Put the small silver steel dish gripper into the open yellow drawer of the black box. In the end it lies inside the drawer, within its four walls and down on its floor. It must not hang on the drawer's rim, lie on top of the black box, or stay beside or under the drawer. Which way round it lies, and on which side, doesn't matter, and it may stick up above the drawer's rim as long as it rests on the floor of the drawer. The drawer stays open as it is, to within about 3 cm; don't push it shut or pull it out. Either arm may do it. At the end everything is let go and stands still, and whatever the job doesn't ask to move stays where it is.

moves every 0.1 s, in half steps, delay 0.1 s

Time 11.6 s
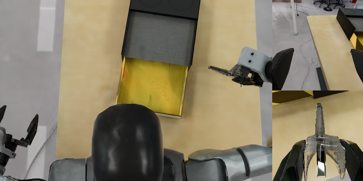C579 R569731307448584519538503592045e579681254 L427711277528526592596494472082e449719214

R485452509506500503490
R487454511506500503490
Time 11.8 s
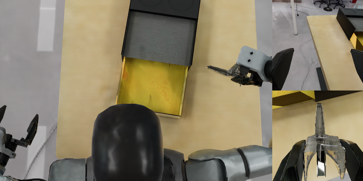C579 R568729306448584518538504592045e580679254 L427711277528526592596494472082e449719214

R491464515508500503490
R495474514508500501490
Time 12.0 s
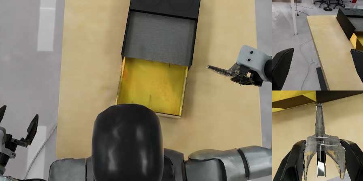C579 R567727306448583518539504592045e580678253 L427711277528526592596494472082e449719214

R497476514508498501490
R499476512508498501490
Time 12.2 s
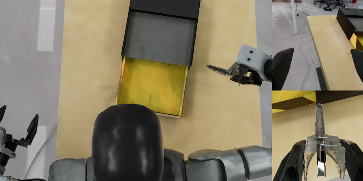C579 R567727306448583518539504592045e580677253 L427711277528526592596494472082e449719214

R499478512508500501490
R499480510508500501490
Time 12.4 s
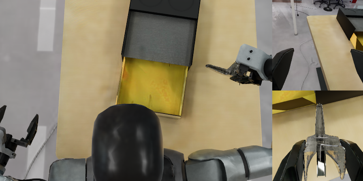C579 R567726306448583518538504592045e580677253 L427711277528526592596494472082e449719214

R497484510506500501490
R499490506
